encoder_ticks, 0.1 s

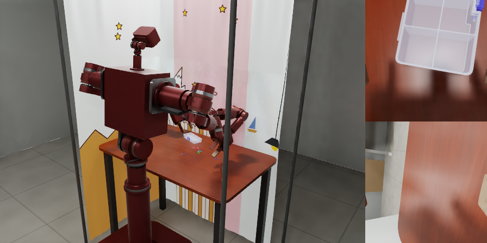R joints 161 -108 -31 -23 132 -133 88, 314 -245 102, -82 18 -54, 57 15 -81, 74. L joints 16 102 -69 -24 -43 81 82, 577 154 55, 1 -50 -86, -98 15 -10, 74. Camera -1024 -1142 861, 72 60 -34, 64 -77 0
3879,819,1697,1790,3549,540,3053,74,2230,3213,1264,1777,1553,2971,2977,74

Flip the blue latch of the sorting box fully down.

3881,848,1784,1906,3508,581,3122,74,2230,3213,1264,1777,1553,2971,2977,74
